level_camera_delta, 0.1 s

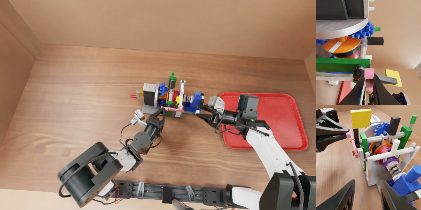R 189 702 276, -83 41 38, 42 0 91, 36. L 33 709 280, 47 4 88, 0 -100 5, 11. Camera 868, 1 92 40, 100 -2 0

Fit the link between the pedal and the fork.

R500500500500500500501 L501501501500500500517
